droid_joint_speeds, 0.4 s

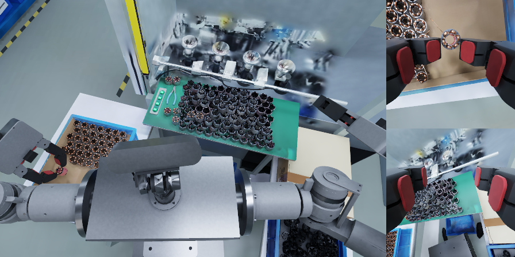R joints 149 41 -50 -112 -31 -107 -104, 339 -513 604, 79 -2 -61, -33 -86 -40, 106. L joints -2 0 -12 -114 -112 102 89, 273 518 215, -11 -25 -96, -86 50 -4, 13. Torso joints 553. Base. Head 7 48. Camera -23 -49 1216, 45 -3 -89, -1 -100 2

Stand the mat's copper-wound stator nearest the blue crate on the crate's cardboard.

[0.00, 0.00, 0.00, 0.00, 0.00, 0.00, 0.00, 0.00, 0.29, -0.26, -0.30, -0.10, 0.13, 0.09, 0.24, 0.96, 0.000, 0.000, 0.000, 0.002, 0.00, 0.00]
